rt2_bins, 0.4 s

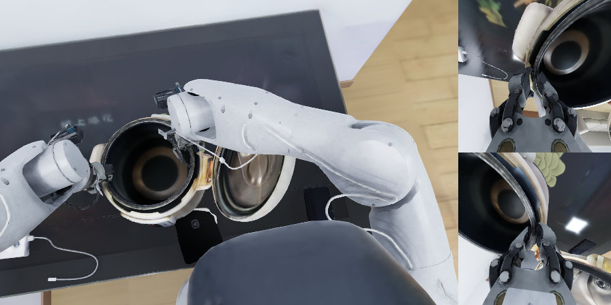R 448 101 242, 6 20 -98, 28 -94 -17, 14. L 390 320 245, 14 -1 -99, 28 -96 5, 13. Camera 189 33 1027, 27 -4 -96, -15 -99 0

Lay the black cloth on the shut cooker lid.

0 128 127 139 129 128 129 190 127 128 137 128 127 128 193
